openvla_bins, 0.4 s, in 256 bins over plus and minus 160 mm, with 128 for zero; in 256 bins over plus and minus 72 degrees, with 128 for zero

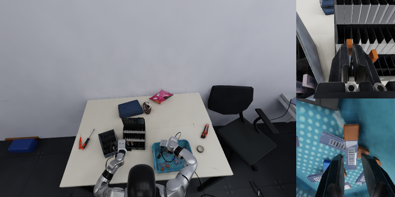R 176 403 1043, 4 68 74, 32 -71 63, 27. L -173 320 1027, 4 -46 89, 100 0 -4, 5. Camera 1077, -3 -66 -75

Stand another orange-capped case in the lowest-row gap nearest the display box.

128 128 128 128 128 128 74 128 134 135 128 128 128 0
